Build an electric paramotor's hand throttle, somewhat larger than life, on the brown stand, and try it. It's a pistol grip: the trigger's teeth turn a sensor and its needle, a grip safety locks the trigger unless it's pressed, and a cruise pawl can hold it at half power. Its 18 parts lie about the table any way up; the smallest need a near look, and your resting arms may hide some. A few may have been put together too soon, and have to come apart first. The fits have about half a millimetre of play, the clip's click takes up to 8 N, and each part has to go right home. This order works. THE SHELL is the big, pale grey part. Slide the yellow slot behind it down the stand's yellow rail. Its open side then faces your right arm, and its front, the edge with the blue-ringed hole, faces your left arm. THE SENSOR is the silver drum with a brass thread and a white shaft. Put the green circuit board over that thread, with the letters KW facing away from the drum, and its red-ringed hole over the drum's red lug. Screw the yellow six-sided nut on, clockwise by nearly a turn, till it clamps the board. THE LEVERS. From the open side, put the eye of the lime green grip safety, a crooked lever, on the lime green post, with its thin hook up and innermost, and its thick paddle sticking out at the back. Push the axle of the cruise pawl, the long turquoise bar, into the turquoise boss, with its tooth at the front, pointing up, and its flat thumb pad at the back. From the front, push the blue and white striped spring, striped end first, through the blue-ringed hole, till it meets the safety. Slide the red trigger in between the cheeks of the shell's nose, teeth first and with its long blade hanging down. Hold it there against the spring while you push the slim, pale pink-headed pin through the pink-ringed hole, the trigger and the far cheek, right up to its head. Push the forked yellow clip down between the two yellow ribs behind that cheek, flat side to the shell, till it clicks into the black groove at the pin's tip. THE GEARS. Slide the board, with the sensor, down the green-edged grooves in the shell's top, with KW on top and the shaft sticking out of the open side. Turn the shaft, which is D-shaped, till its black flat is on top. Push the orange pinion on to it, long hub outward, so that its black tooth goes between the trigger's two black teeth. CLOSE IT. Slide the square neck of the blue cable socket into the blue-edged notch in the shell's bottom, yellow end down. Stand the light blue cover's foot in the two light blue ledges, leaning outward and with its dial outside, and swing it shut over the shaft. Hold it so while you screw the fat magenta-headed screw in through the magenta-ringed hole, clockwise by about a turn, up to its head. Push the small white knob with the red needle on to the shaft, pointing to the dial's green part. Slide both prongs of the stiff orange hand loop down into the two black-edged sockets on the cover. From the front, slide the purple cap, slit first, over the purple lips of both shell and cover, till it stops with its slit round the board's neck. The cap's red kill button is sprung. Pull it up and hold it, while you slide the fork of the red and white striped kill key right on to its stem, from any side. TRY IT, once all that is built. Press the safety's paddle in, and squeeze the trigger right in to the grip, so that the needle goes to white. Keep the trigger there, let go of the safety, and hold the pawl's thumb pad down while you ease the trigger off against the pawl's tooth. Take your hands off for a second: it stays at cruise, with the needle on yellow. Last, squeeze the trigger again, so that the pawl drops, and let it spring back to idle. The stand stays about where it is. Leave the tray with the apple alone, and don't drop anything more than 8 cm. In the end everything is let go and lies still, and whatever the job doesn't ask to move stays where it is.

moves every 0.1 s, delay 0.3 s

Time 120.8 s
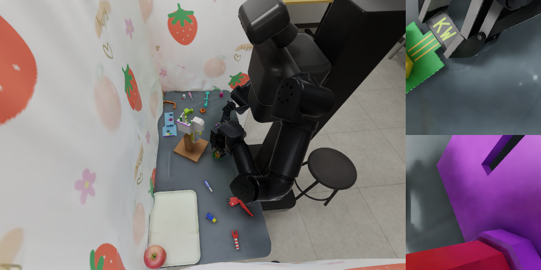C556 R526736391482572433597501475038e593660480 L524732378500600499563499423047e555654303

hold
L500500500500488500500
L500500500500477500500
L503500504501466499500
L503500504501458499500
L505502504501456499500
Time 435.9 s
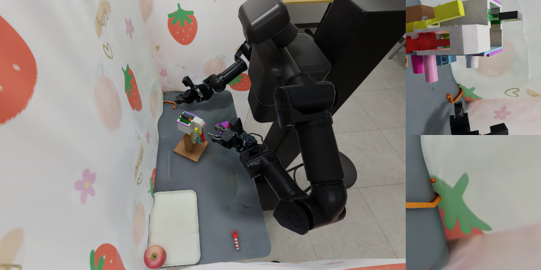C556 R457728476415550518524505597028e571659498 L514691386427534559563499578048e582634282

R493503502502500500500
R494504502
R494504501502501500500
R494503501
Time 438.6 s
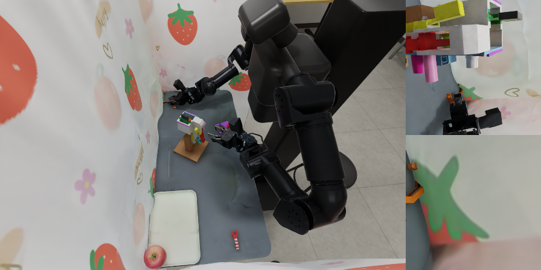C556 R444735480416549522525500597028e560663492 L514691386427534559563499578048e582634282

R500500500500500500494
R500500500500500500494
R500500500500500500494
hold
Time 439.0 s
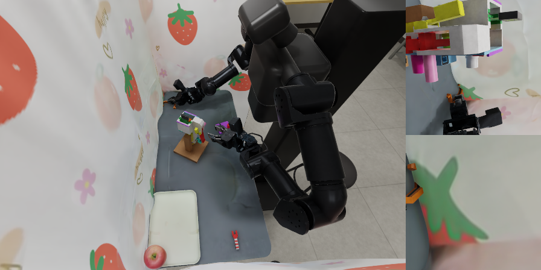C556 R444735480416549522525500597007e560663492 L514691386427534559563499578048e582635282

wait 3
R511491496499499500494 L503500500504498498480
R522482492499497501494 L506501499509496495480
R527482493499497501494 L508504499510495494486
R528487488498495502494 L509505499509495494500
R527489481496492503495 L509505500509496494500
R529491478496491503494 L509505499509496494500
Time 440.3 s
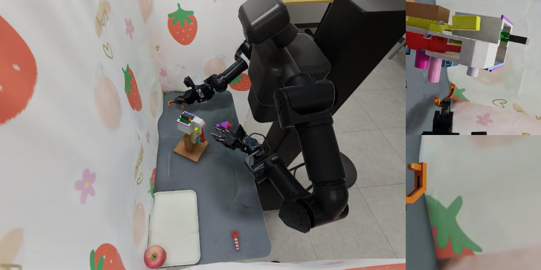C556 R458725470411545508513507599007e573657500 L517691386424529558553476581029e585636284

R518497485497495502495 L506503500506498497500
R518498484497495501494 L507503500506497496500
R521493478496492503494 L507503499508496495500
R527493473496491503494 L509504500510496494500
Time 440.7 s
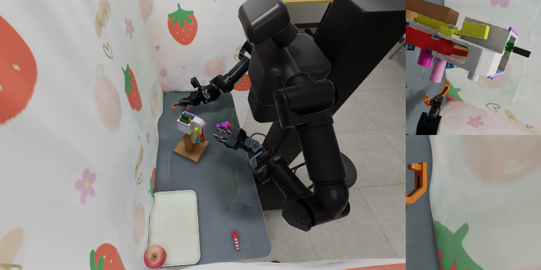C556 R466722462409541497502513599007e578655502 L519692386423527558547464580029e588638285

R518498485498495501494 L506504500506497496500
R518497484497494502494 L507503501505497496500
R521493478496492504494 L507502500508496495500
R527495474495491503494 L509504500510496494500
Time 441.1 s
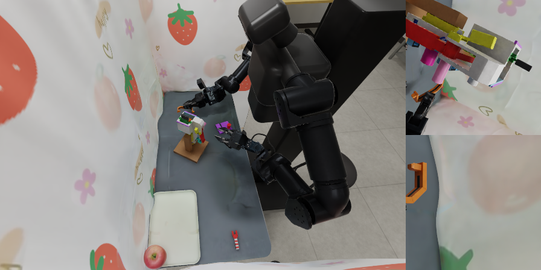C556 R474719453408537486492518598007e582653503 L521692386421525557541452578029e590639287

R518497484497495501495 L507504500506497496500
R517497484497495501494 L507503500506497496500
R521493477496492503495 L507502500508496495500
R526493473496491503494 L509504500509496495500
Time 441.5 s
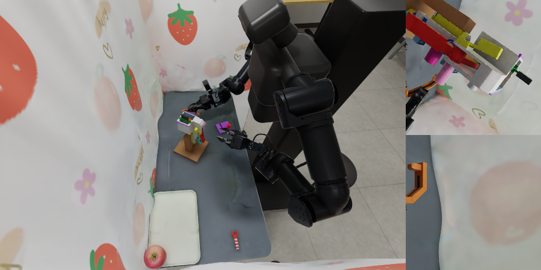C556 R481717445409531474481522596007e585652503 L523693385420524555534442574029e592641288

R518498484497495502494 L506503500506498497500
R517497484497495502494 L506504500506497496500
R521494478496493503495 L507503500508496495500e512503507
R526493473495491503494 L510504502509496494500
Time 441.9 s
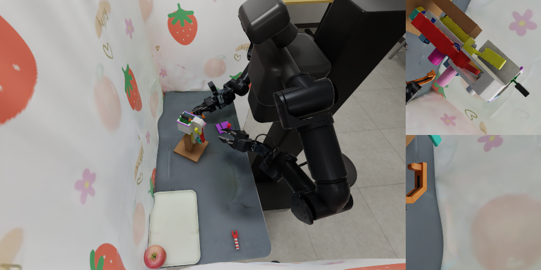C556 R489714436411526464470526592007e588651502 L525694385419522554527432569029e594642290

R517497484497495501494 L505503500506497496500
R517497484497495502494 L499503503504498497500
R521493478496493504494 L494505506505497497500
R526494474496492503495 L492505509506497497500
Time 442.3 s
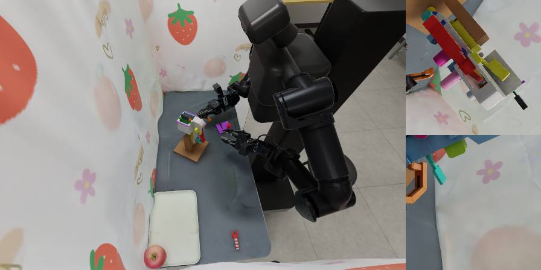C556 R497711427414520453460529587007e590651501 L527695385417522552519424562029e598643293

R516496484497495501494 L495503505504498498500
R516496484497494502494 L499501502
R521493478496492503494
R523493475496492503495
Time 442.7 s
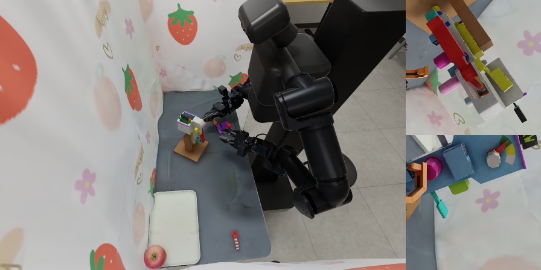C556 R505709419418514445450531581007e592652499 L525696388416521550513419557029e598646295

R515495483497495502494
R512497487497496502494
R511496487497496502494
R511496487498496502494
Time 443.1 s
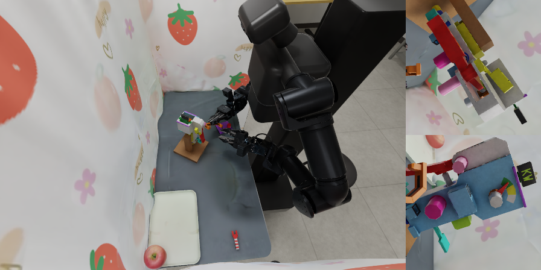C556 R513706411424508436441533574007e593653497 L525697388416521550513418556029e598646296

R509496490498497502494
R507497492498498501494
R506498493499498501495
R505498494499498501494
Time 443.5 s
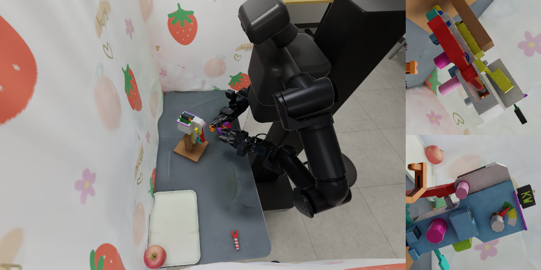C556 R517705406427503432436534569007e593654496 L525697388416521550513418556029e598646296

R504498495499498501494
R504498495
R505498494499498501494
R503498496
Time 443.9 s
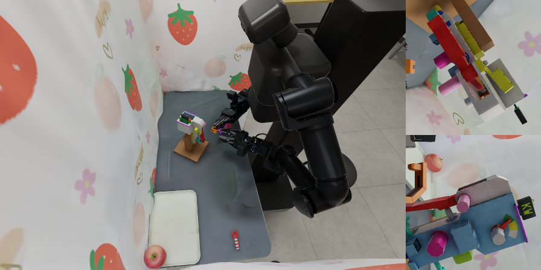C556 R520704403429501429434534567007e593654494 L525697388416521550513418556029e598646296

hold
hold
hold
hold
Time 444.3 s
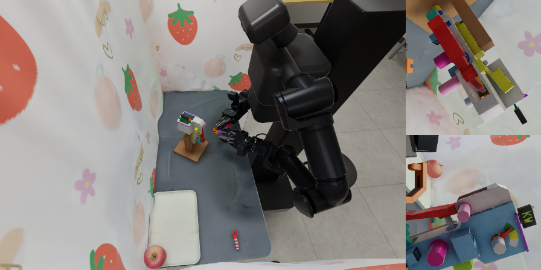C556 R521703402431500428432534565007e593654494 L525697388416521550513418556029e598647296

L493501504
L487503507
L488502505500500501500
L489501503
L490502504
L489502504
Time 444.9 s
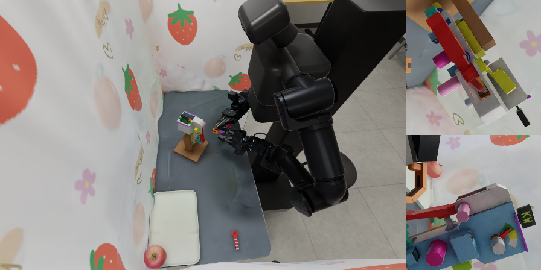C556 R521703401431500428432534565007e593654494 L523697390416521550513418556029e597648297

L491502504
L494501502
L494501502
L493502503
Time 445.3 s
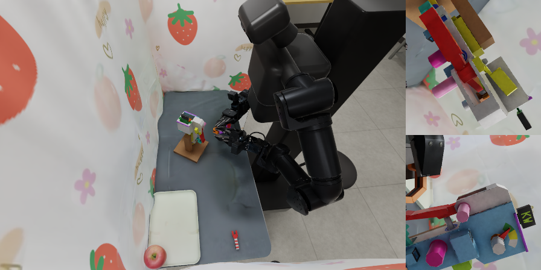C556 R521703401431500428432534565007e593654494 L519698391416521550513418556029e596650299

L492502503
L495501501
L497500500
hold
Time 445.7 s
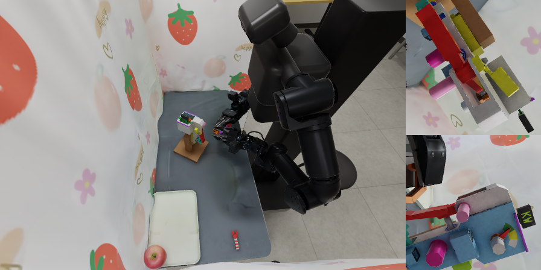C556 R521703401431500428432534565007e593654494 L517699393416521550513418556029e595651300

hold
hold
L499500500500500500471
L499500500500500500471
L499500500500500500483
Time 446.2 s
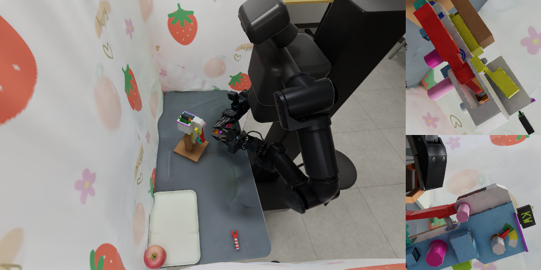C556 R521703401431500428432534565007e593654494 L516699393416521550513418556029e595652300

L500500500500500500486
L500500500500500500486
L500500500500500500486
hold
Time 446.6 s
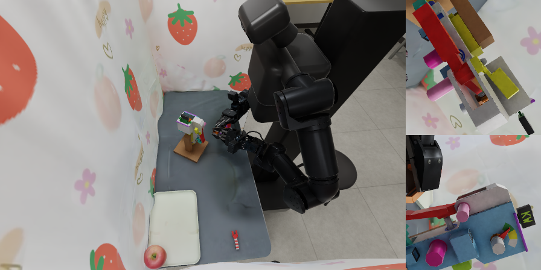C556 R521703401431500428432534565007e593654494 L516699393416521550513418556016e595652300

hold
hold
hold
R501500500500500500514
R501500500500500500510
R500500500500500500507
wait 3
R507501508
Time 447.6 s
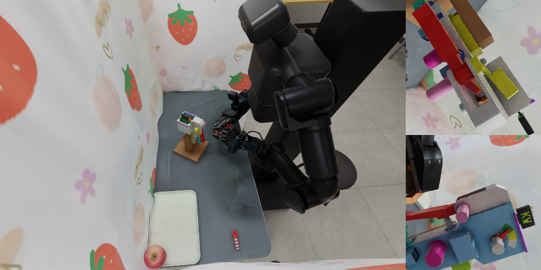C556 R521703401431500428432534565016e594654494 L516699393416521550513418556016e595652300

R513501513
R514503515
R508502509
R506502507
R506501508
R507501508
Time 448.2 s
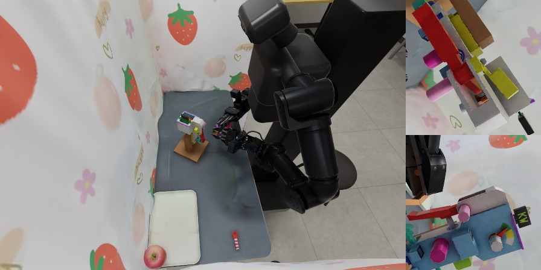C556 R525703405431499428432534565016e595652496 L516699393416521550513418556016e595652300

R506501507
R505501507
R505502507
R505502507
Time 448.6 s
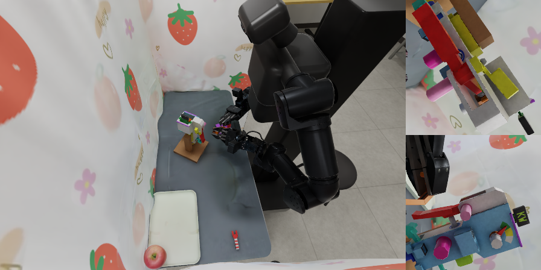C556 R528703408431499428432534565016e596651497 L516699393416521550513418556016e595652300

R503501505
R501501503
hold
hold
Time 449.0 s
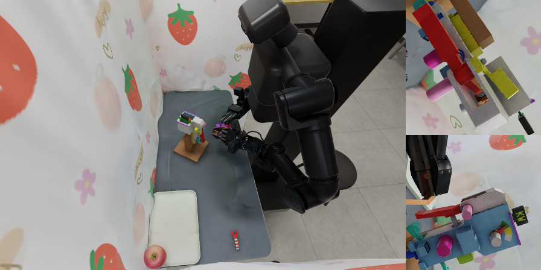C556 R530703410431499428432534565016e596650498 L516699393416521550513418556016e595652300

hold
R498502495498494498513 L500499495501506505490
R496503488496487496513 L500498490503512509490
R492501485495485496508 L499502483502513510490
R491500485494485496500 L498500484502513510490
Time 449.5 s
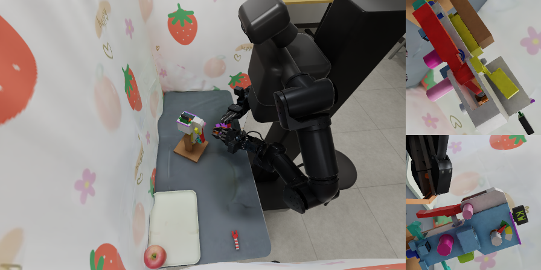C556 R530703410432500427431535564018e596650499 L516698393417519552515418555016e594651299

R492501486494484496500 L498501485502514510490
R492502486495485496500 L497500484502514510490
R491502486495485496500 L497501483502513510490
R492501485495485496500 L496500484502513511490
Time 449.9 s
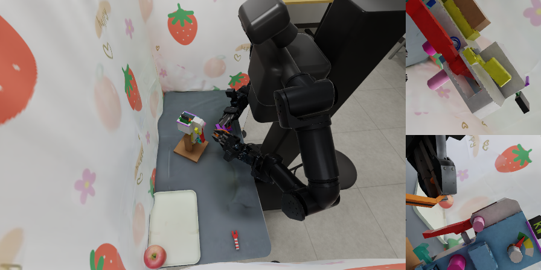C556 R529705405449498414423546545028e587652502 L517697389427504568537418545016e590647294

R491501486495485497500 L496501484502513511490
R491501486495485496500 L496500484503513510490
R491501486495485496500 L497501484502513510490
R492500485494486496500 L496500484502513510490
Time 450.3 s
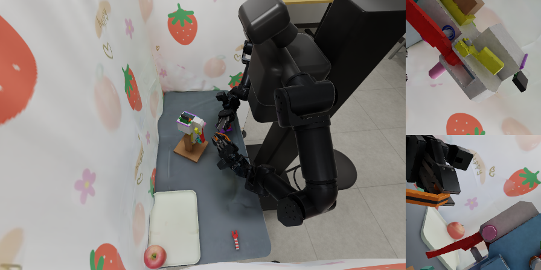C556 R527706399469494405419554523028e578655502 L518696384443490582557424530016e584645290

R493500490497492498500 L495501490501507506490
R494499491499496500500 L495501494500504504490
R498498491499497500500 L499499496501505504490
R498498490498498499500 L497500494501504504490
